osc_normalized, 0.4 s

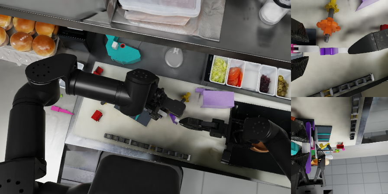R 317 -124 139, 0 96 -26, 8 26 96, 22. L 344 -30 107, -7 -24 -97, -95 30 0, 32. Camera 153 -9 1110, 23 6 -97, 23 -97 0

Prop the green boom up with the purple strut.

[0.000, 0.000, 0.000, 0.000, 0.000, 0.000, 0.81, -0.001, -0.011, -0.034, 0.000, 0.000, 0.000, 0.39]
